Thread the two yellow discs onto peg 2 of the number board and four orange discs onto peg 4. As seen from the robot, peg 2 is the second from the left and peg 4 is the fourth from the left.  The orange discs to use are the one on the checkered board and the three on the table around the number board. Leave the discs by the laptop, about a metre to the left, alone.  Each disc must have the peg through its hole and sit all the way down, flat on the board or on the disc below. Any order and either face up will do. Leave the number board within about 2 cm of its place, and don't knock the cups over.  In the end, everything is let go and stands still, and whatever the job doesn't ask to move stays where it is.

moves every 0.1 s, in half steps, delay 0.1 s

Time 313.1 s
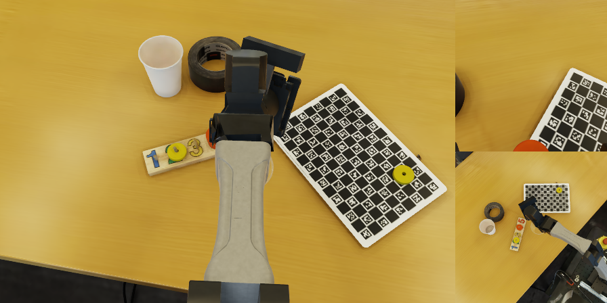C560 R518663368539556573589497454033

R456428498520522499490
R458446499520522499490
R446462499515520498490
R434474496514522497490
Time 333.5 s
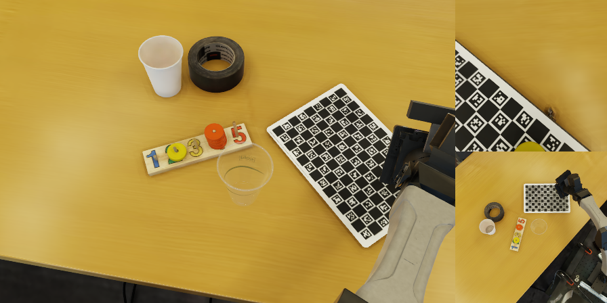C560 R580679343525569568595496469054

R500508507
R500506504498502499500
R502510501
R501514498497502501500
R500518496
R498520496
R498520496
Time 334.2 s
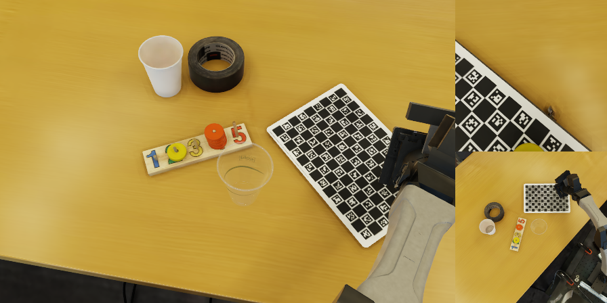C560 R581681343525570567595496469054

R498514499
R500508500
R500508500
R500508500
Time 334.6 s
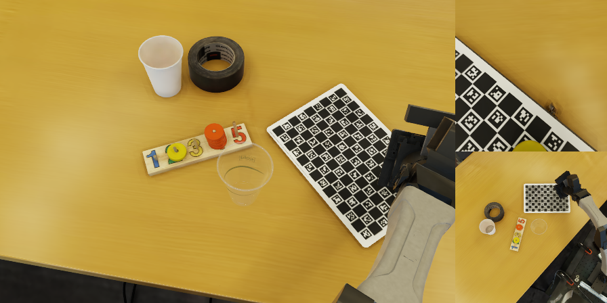C560 R580682343525571566595496469054

R500506500
R500504500
R500504500
R500504500
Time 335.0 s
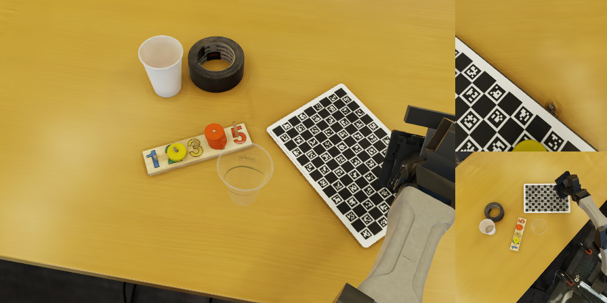C560 R580682343525571566595496469054

R500504500
hold
hold
hold
hold
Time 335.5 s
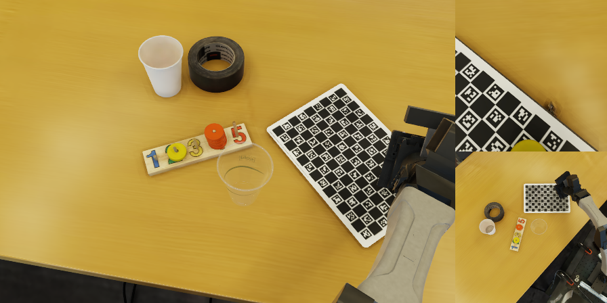C560 R581683343525571566595496469054

hold
hold
hold
hold
R499498502499500502460
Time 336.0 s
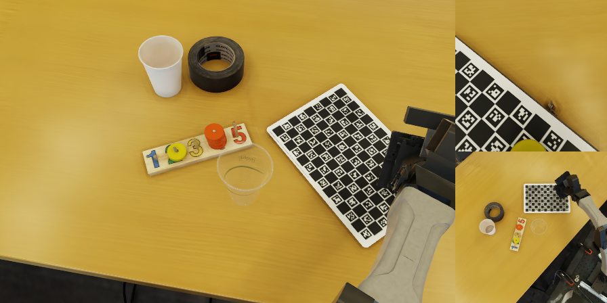C560 R581683343525571566595496469054

R499498502499500502460
R502496501500500500461
R502498501500500500469
R502498501500500500469
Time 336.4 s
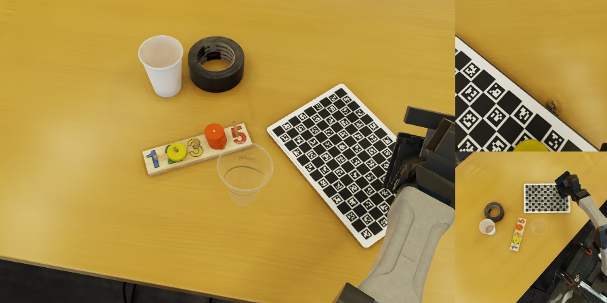C560 R580683343525571566595496469033

R501498503500500500469
R501476503504500498490
R502452504508500495490
R485422512513498491490
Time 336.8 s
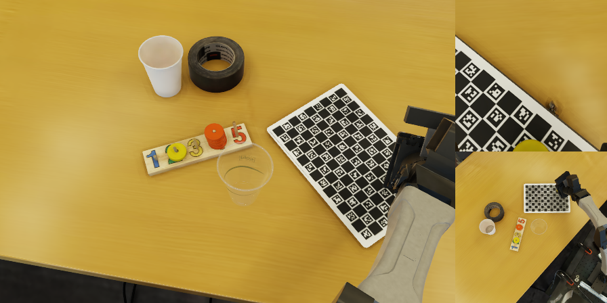C560 R581683343525571566595496469033

R470390521518496487490
R441368533520494487490
R442372532520494487490
R424364537522494488490
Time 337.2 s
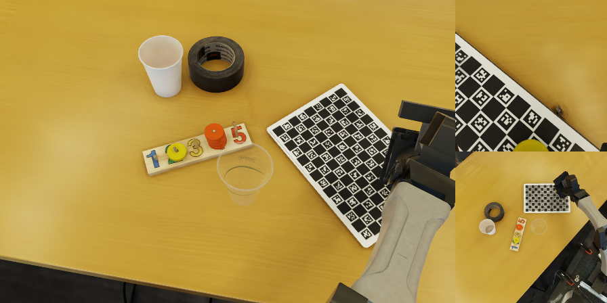C560 R577679345525570567595494470033

R424378530521496490490
R422390526520496491490
R421398523519496493490
R419406519518496495490
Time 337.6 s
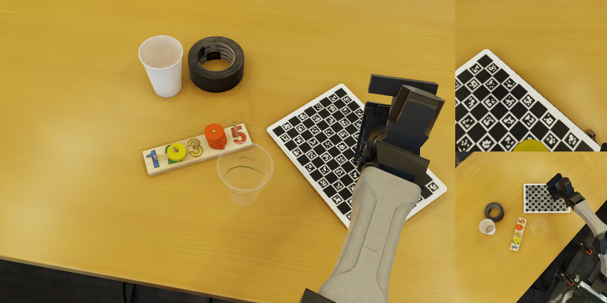C560 R564668352524565572596493475033

R417412515516498494490
R419414512515498495490
R415414510517498496490
R415414507517496496490
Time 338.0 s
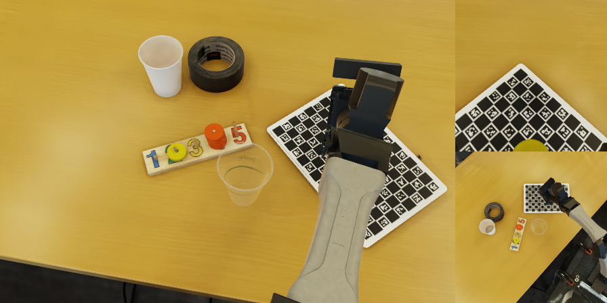C560 R551663356522563575597492478033

R416416505517498496490
R414420504517496496490
R411426502515496498490
R413430499514496500490
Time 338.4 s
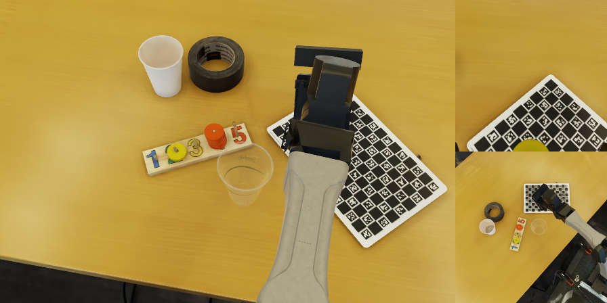C560 R537658359520560577598491482033

R412436496514498500490
R412440493513498501490
R412442493513498501490
R412446493513496501490
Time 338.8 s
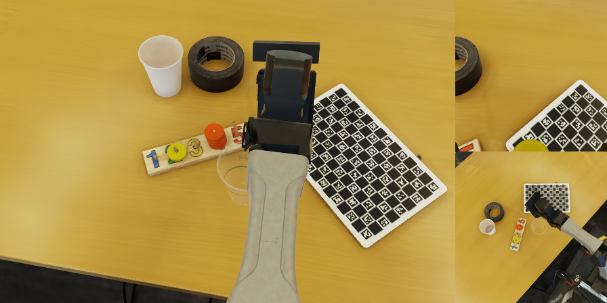C560 R523657361517560579599491485033

R414450490512496503490
R415454488511496502490
R414458485511498502490
R413462484511498502490
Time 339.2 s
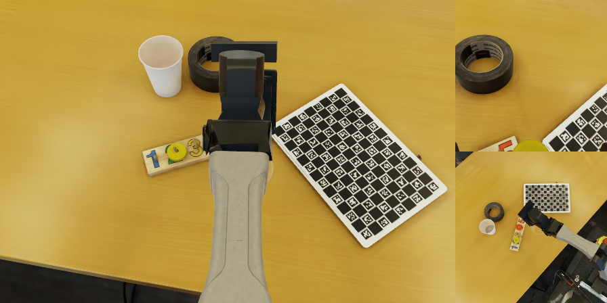C560 R508658362514560579599491489033

R415464484509498504490
R416466482509496504490
R419470481509496504490
R420476480508496503490
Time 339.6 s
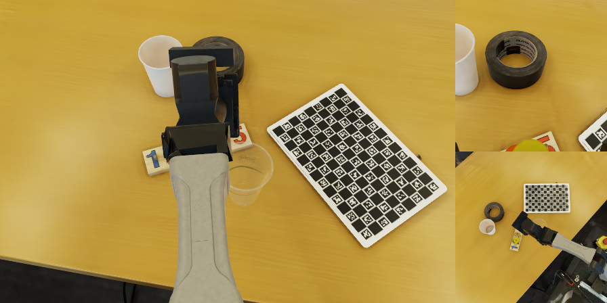C560 R493660361511560579599491493033

R420482480506498502490
R420486480506498502490
R426496481505498503490
R453496484
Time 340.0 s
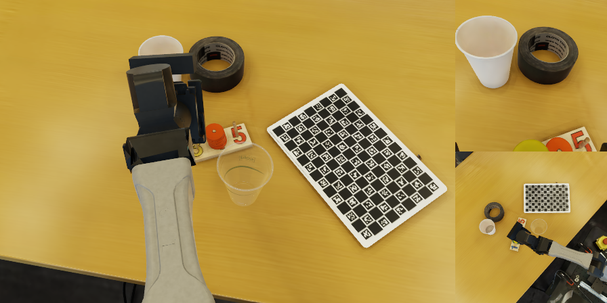C560 R480662359508560579600491497033

R474510488501502503490
R484522492497502501490
R485532493
R485538493494500498490
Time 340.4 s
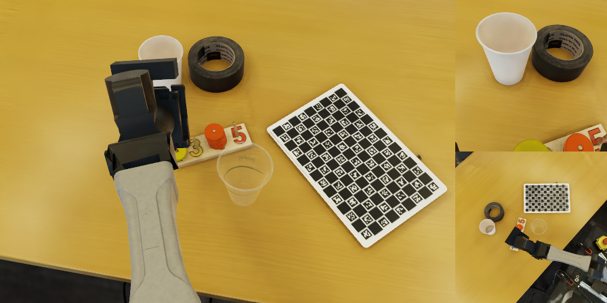C560 R475663358507560579600491498033

R487538491493500500490
R489532491493500500490
R494526491
R495522492
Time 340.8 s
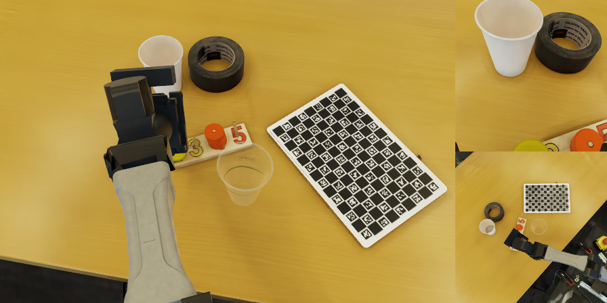C560 R473669358508563577599490498033

R494520494496500500490
R494518494
R495514490
R495504490497500501490
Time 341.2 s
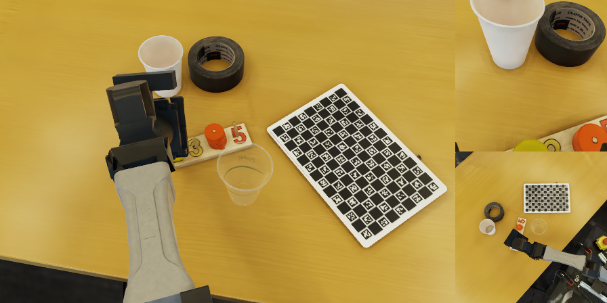C560 R474673358509565575599489498033

R495498490
R495498490
R493494493
R493494493
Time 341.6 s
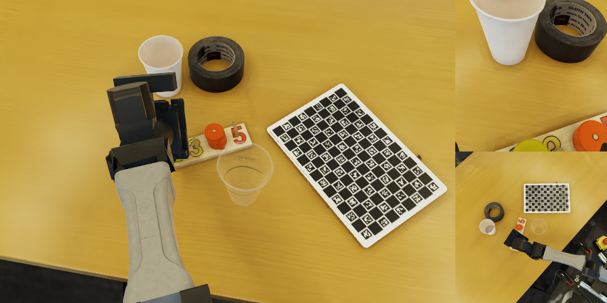C560 R474673357509566575599488498033

R493494493
R493494493
R494494494
R496494495
R499490497
R501488498
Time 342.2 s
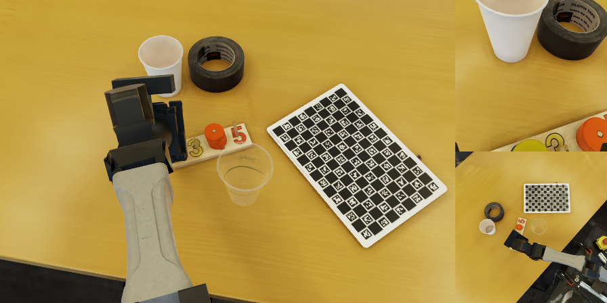C560 R473674357509567574599489498033

R501488498
R500486500
R499482502
R501480503
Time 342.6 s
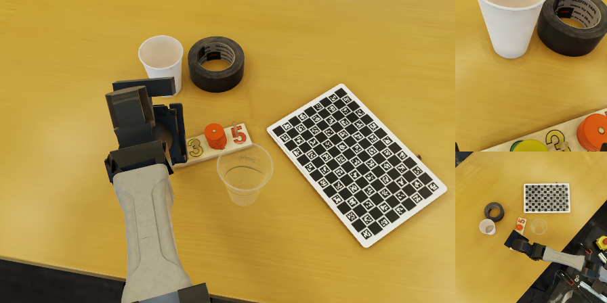C560 R473675356509567573599488498033

R501480503
R501484503
R499490502
hold
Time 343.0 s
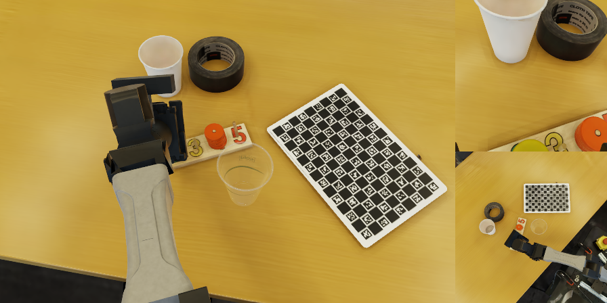C560 R473673356509566575599489498033

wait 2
R500508500
R500514500498498499490
R500518500
R502524497494500498490
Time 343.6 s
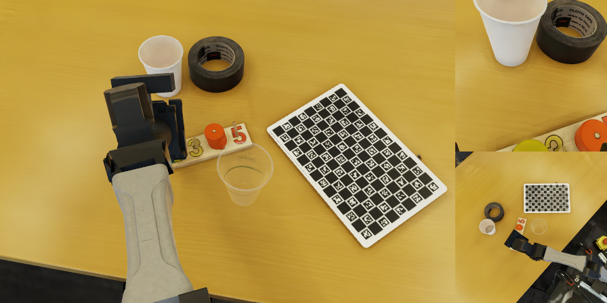C560 R473673357509565575599489498033

R500530496492500497490
R500530496492500497490
R502532497492500497490
R502532497492500497490
R502532497492500497490
R500532496492498497490
R500530496492500497490
R502530497492500497490
R501528498494500498490
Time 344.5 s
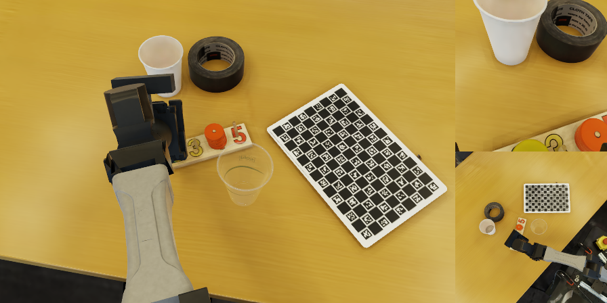C560 R473673356509566575599489498033

R500524500
R500518500
R500510500
hold
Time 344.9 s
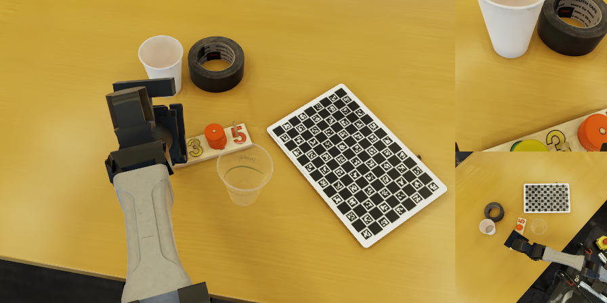C560 R473676356509567573599488498033

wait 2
R500508500498498499490
R500514500
R500514500
R500516500496500500490
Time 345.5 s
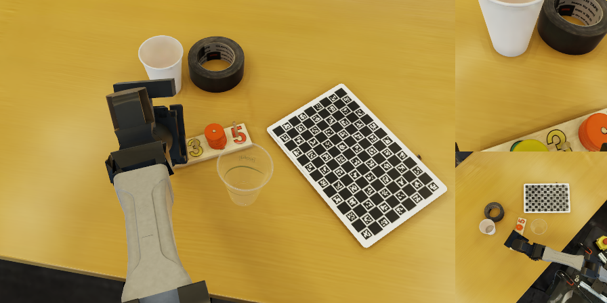C560 R473677356509568573599488498033

R501520498
R500518500
R500512500498500499490
R500510500
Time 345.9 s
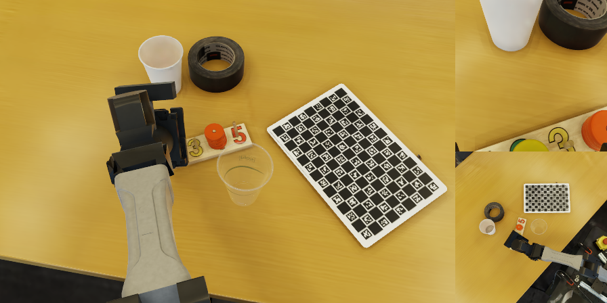C560 R473679356510569572599488498033

R500510500
R500508500
R500504500
hold
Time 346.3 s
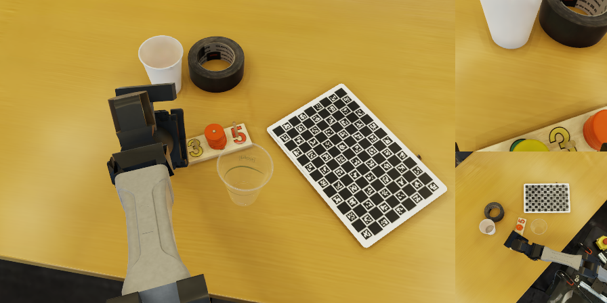C560 R473680356510569571599488498033

hold
R500502500500498500514
R500502500498498499514
R501502498498500499513
hold
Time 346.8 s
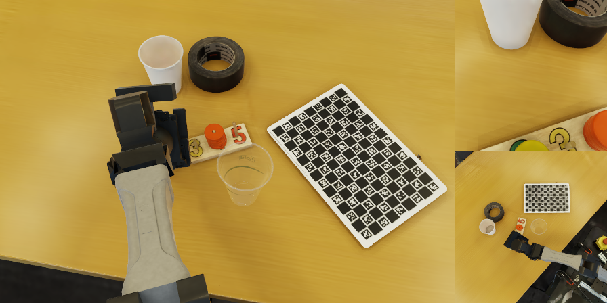C560 R473681356510569572599488498046

hold
hold
hold
hold
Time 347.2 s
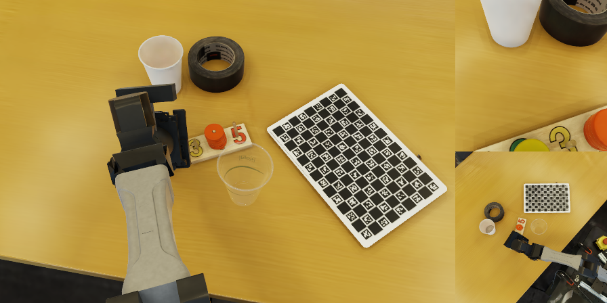C560 R473681356510570571599488499046

R499496502
R496476502506500502500
R495454504509500504500
R493422503516500505500
R492390502522500507500
R504358479525498509529
R518334461527498510529
R518360464522498510516
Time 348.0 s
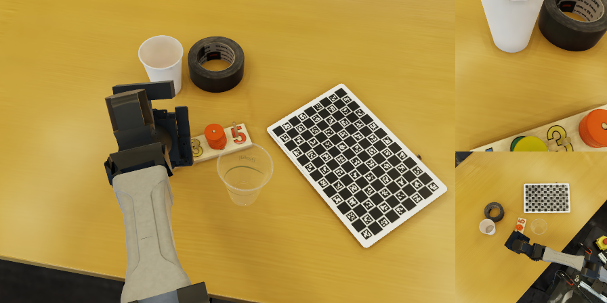C560 R473674354509567573599488498067

R520396454515496510500
R527438436506494506500
R534458429500494504500
R538450427500494507500
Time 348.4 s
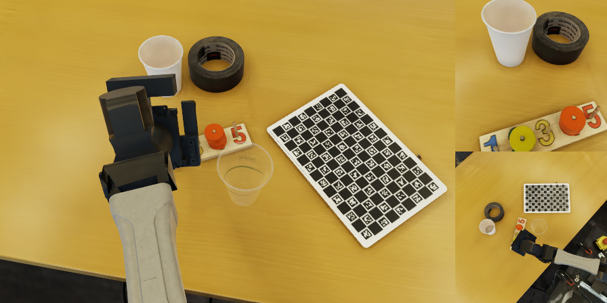C560 R475661346507564577600491499074

R539440425503492509500
R536442428505492510500
R533446438503490509500
R528456449502488508500
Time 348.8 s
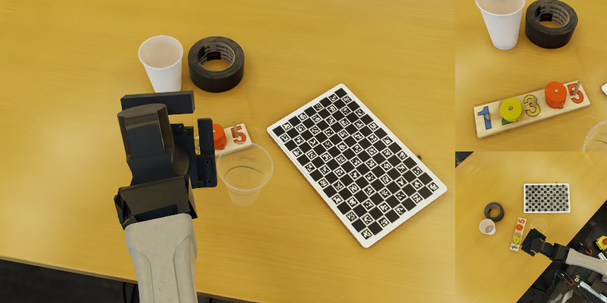C560 R481657335504566575600493501074

R523464457502488508500
R518468464502490508500
R512468470505492508500
R512466474505492508500
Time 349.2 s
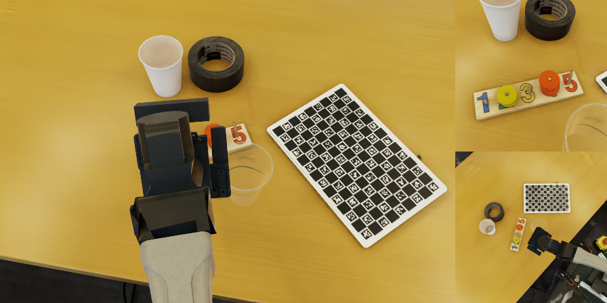C560 R485655330499568574600496505074

R512464477505492508500
R516464479505494508500
R515462481505494508500
R515458481506492506500
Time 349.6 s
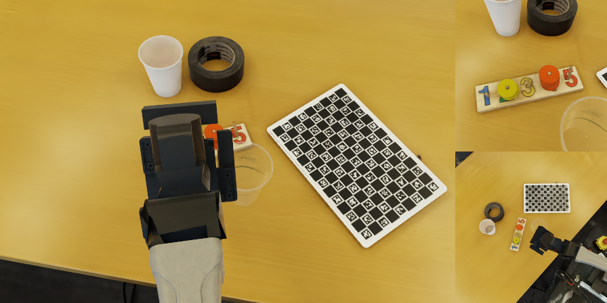C560 R487654328496570572600498507074

R512456484508494505500
R508454491511494505500
R504454493511496505500
R503458492511498505500
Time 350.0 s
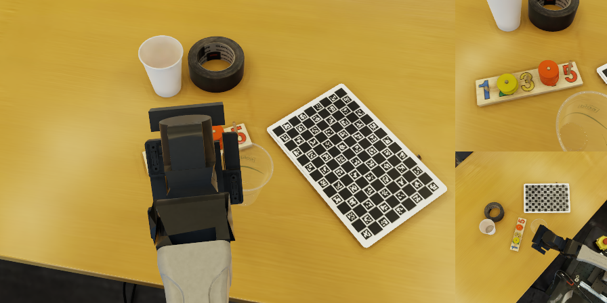C560 R488654326494571570600499509074

R504458493511498505500
R505458496511498505500
R505464496509500504500
R501480498
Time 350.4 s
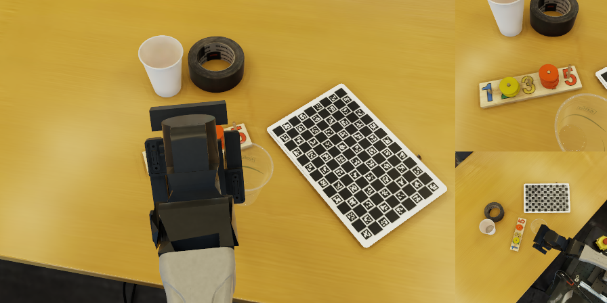C560 R488651325492568572599501510074

R500494500
hold
hold
hold
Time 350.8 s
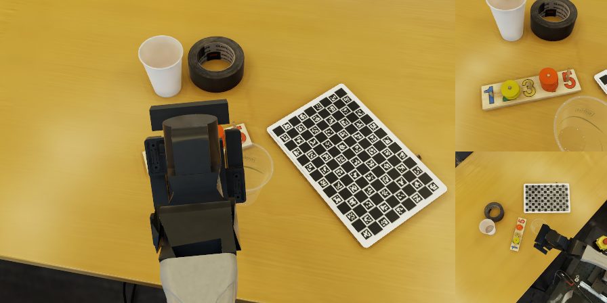C560 R488649325492567573599501510074

hold
hold
hold
hold
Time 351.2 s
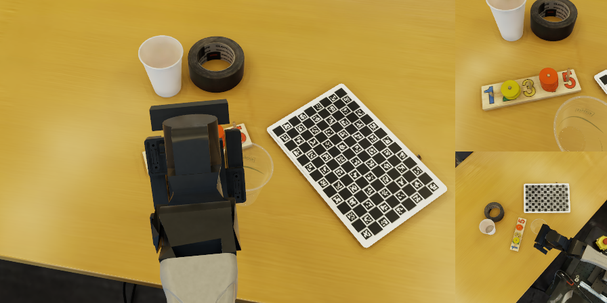C560 R488649325492567573599501510074

hold
hold
hold
hold
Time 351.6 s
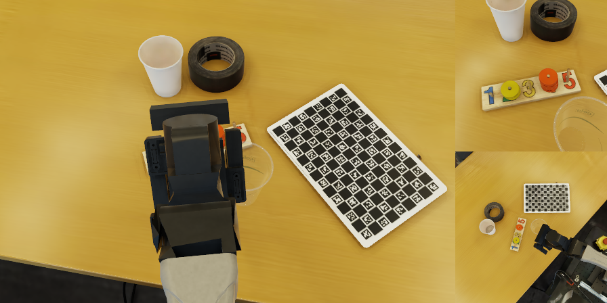C560 R488649325492567574599501510074

hold
hold
hold
hold
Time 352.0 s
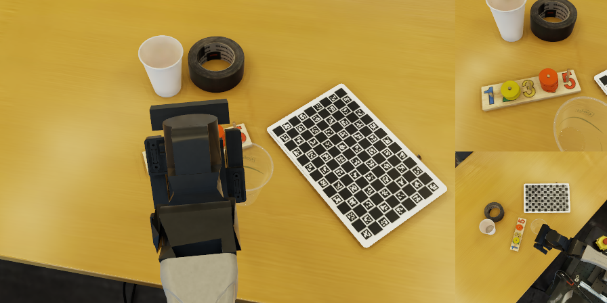C560 R488649325492567574599501510074

done
